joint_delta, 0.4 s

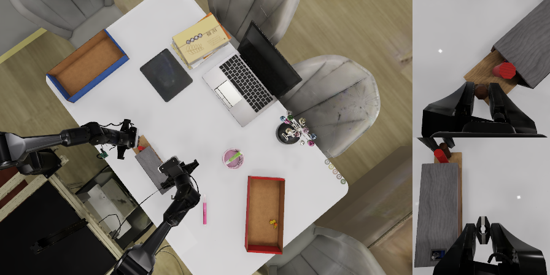R joints 11 120 -98 32 61 -82, 422 -90 86, 4 50 -87, 100 -8 0, 19. L joints -24 109 -63 -20 31 39, 349 108 34, 28 -30 -91, -75 -66 -1, 18. Camera 533 -142 1063, 6 7 -100, 77 -64 0

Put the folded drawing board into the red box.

R466419642515490412481 L500500500500500500486
